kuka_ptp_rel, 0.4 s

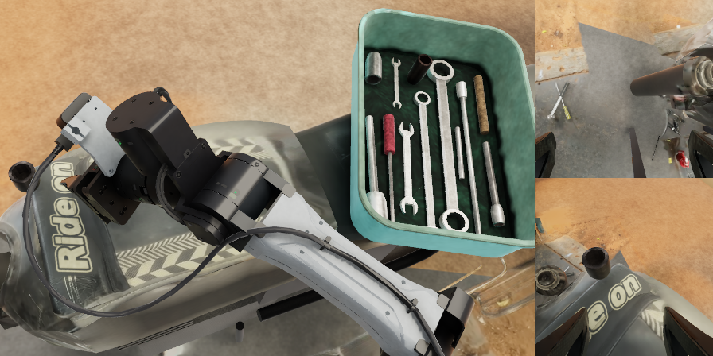R joints 42 107 114 -41 -6 -3, 384 62 191, 54 62 -56, 75 -66 -1, 57. L joints 13 78 98 -83 5 13, 280 358 168, 46 1 -89, -1 -100 -2, 98. Camera 60 -7 752, 42 -24 -88, -26 -96 13

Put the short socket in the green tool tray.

R: PTP_REL {A1 2.29, A2 3.54, A3 4.72, A4 -0.96, A5 1.32, A6 1.15}
R: GRIP(57.6)
